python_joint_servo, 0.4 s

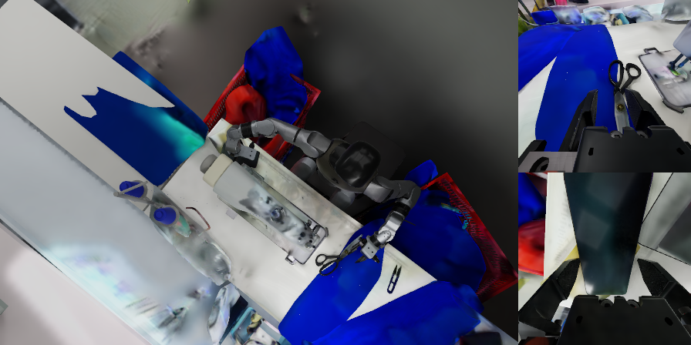R joints -27 -77 32 57 -24 -63 53, 167 -393 20, -2 5 -100, 92 38 0, 82. L joints 32 39 29 -35 -39 32 -18, 221 263 79, 85 -14 -51, -18 -98 -3, 37. Camera 373 -112 1451, -14 -11 -98, -62 79 0
right.servo_j([-0.466, -1.346, 0.550, 0.990, -0.425, -1.105, 0.927])
right.gripper.move(0.082)
left.servo_j([0.563, 0.689, 0.507, -0.616, -0.687, 0.555, -0.311])
left.gripper.move(0.037)

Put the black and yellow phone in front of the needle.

right.servo_j([-0.464, -1.342, 0.553, 0.982, -0.427, -1.101, 0.927])
left.servo_j([0.491, 0.601, 0.225, -0.803, -0.576, 0.613, -0.094])
